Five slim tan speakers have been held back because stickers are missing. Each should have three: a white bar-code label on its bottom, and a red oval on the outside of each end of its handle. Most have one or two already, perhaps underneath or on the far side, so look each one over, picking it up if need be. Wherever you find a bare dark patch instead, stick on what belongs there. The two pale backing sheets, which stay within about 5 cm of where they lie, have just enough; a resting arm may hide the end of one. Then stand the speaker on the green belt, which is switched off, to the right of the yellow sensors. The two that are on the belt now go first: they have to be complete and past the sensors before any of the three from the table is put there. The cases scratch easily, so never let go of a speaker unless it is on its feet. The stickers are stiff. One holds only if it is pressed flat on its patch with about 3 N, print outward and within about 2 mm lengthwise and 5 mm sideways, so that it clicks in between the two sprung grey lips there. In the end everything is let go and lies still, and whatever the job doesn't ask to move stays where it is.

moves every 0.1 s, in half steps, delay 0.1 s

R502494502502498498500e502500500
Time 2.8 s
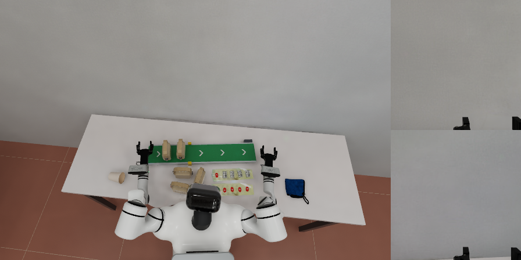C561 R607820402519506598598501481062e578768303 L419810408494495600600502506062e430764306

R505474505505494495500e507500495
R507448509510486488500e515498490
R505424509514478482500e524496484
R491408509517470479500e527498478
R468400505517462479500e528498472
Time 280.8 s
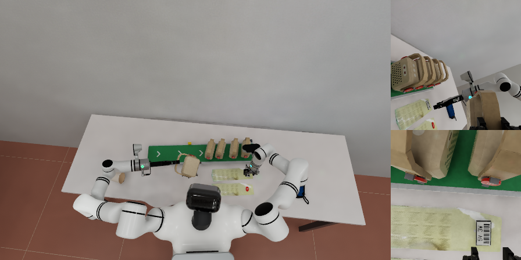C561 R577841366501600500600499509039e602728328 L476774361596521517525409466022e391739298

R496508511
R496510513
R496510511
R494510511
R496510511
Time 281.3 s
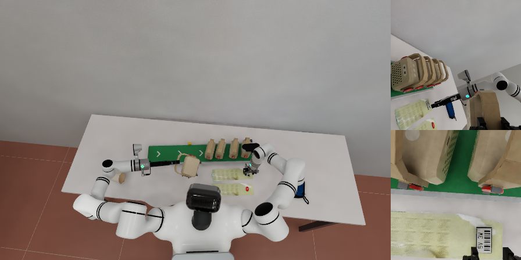C561 R577843368501600500600499509039e599730329 L476774361596521517525409466022e391739298

R496508511
R495510507
R495512507
R497512507
R497510505
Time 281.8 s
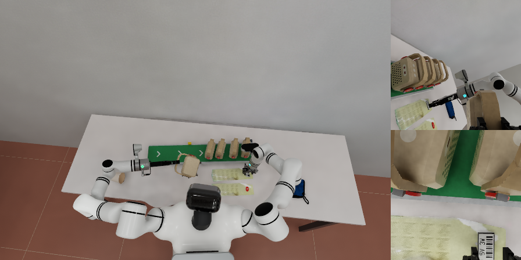C561 R577846369501600500600499509039e597732330 L476774361596521517525409466022e391739298

R496510503
R496510503
R498510500
R500510500
R500508500
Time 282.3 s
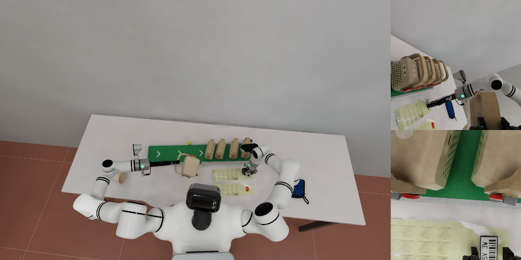C561 R576848369500600500600500509039e596734330 L476774361596521517525409466022e391739298

R500508502
R500508502
R500506500
R500506500
R500508500
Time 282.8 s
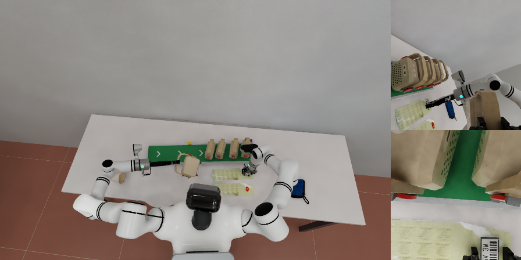C561 R576850370500600500600500509039e595735330 L476774361596521517525409466022e391739298

R500508500
R500500500
hold
R500498500
hold
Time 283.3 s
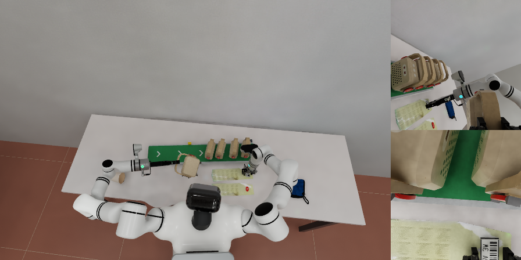C561 R576850369500600500600500509039e595736330 L476774361596521517525409466022e391739298

R502500500500500500490
R502500500500500500490
R502500500500500500493
hold
hold
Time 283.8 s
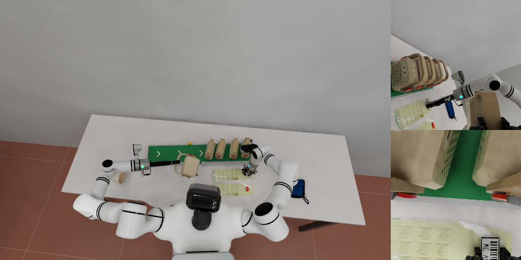C561 R576850369500600500600500509030e595735330 L476774361596521517525409466022e391739298

hold
hold
R500502502
R500506502
R498504500
R496502499
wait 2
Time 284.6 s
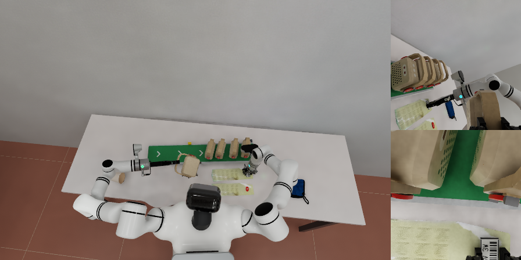C561 R577850370501600500600500509029e595736330 L476774361596521517525409466022e391739298

hold
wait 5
R498502500500500500489
R498502500500500500489
R500502500500500500493
R500502500500500500493
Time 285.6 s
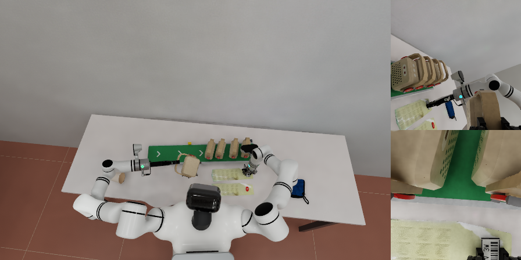C561 R576850370500600500600500509025e595735330 L476774361596521517525409466022e391740298

R500502500500500500493
R500486500 L500500500498498498490
R500468500
R492446497501500510490 L500500500495498497490
R481432497503502522490 L500500498495498495490
R491446495503504518504 L500500498495498497490
R493448491501504520500 L500502498493496495490
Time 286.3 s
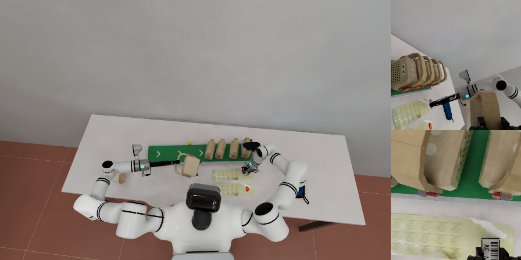C561 R573840369491600501599509508025e602730327 L476774361597519518524408469022e392740297

R476440487502504528490 L498500498491496493490
R484450490501506524490 L498502498491496495490
R486452486501504522504 L498502498491496493490
R474440488502504528500 L499502496490496489490
R480450489501504524490 L499502496491496491490
